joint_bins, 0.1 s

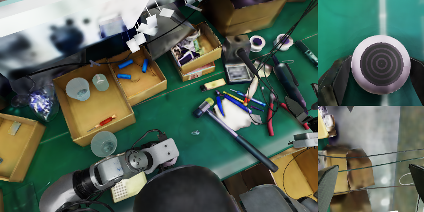R joints 15 -38 -70 8 1 -68 44, 175 -348 225, 96 26 10, -9 -3 100, 81. L joints -69 50 -57 -39 -74 65 -1, 173 -24 17, 1 -62 -79, -100 -3 1, 64. Camera 107 27 651, 34 -12 -93, -34 -94 0

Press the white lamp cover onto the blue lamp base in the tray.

128 128 128 128 128 128 128 255 129 128 126 128 132 126 127 71
